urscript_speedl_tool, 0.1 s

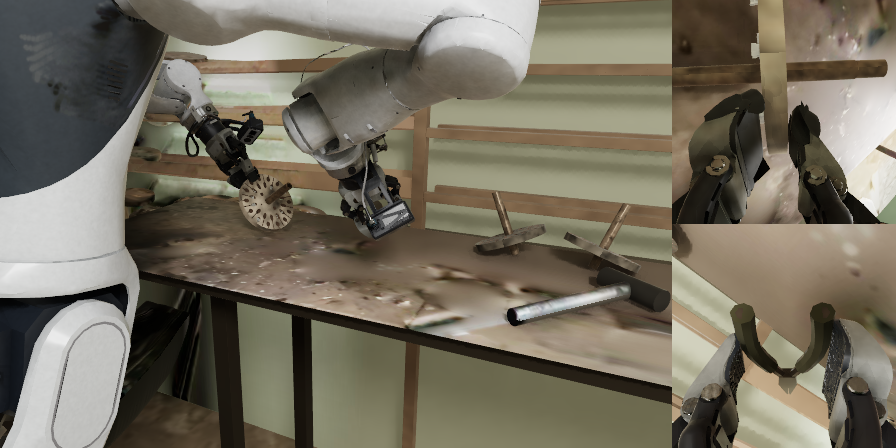R 84 265 919, 43 78 45, -87 49 -2, 52. L -183 237 1149, 63 76 -17, 56 -59 -58, 13. Camera 343, 0 28 96, 100 0 0

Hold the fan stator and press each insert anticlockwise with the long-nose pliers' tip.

speedl(in_tool([-0.112, 0.013, -0.062, 0.50, -0.27, -0.71]), a=5) # right
rq_move(231) # right
speedl(in_tool([-0.041, -0.012, 0.012, 0.21, 0.51, -0.60]), a=5) # left
rq_move(255) # left
